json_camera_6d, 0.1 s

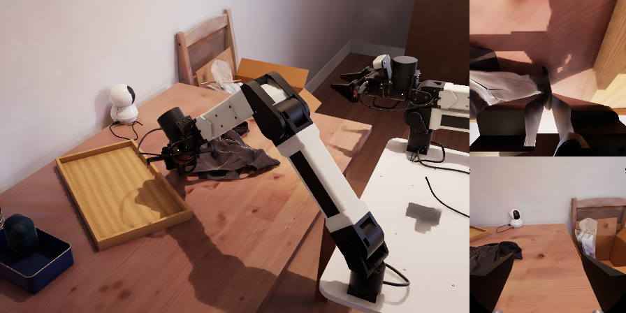R 302 -214 1426, -88 -19 43, 47 -42 78, 88. L -155 17 1317, -26 25 93, -94 17 -31, 9. Camera 717, 1 -86 -52
{"right": {"position": [0.302, -0.214, 1.426], "rotation": [-0.030, -0.887, -0.461, 0.470, -0.419, 0.777], "gripper": 0.088}, "left": {"position": [-0.155, 0.017, 1.317], "rotation": [0.235, 0.953, -0.190, -0.936, 0.169, -0.309], "gripper": 0.009}}

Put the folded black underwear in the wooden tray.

{"right": {"position": [0.302, -0.214, 1.426], "rotation": [-0.029, -0.887, -0.461, 0.470, -0.419, 0.777], "gripper": 0.088}, "left": {"position": [-0.153, 0.025, 1.314], "rotation": [0.257, 0.940, -0.223, -0.933, 0.182, -0.311], "gripper": 0.000}}
